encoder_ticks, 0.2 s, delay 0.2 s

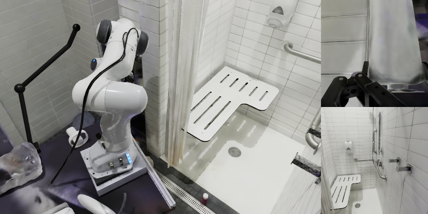R joints 52 69 22 -87 -108 128 136, 339 626 320, 71 15 -69, -22 98 -1, 74. Camera -172 -637 1370, 36 62 -70, 86 -50 0
2637,2838,2294,1060,817,3505,3591,74

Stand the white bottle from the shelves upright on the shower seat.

2627,2746,2273,892,803,3468,3719,34
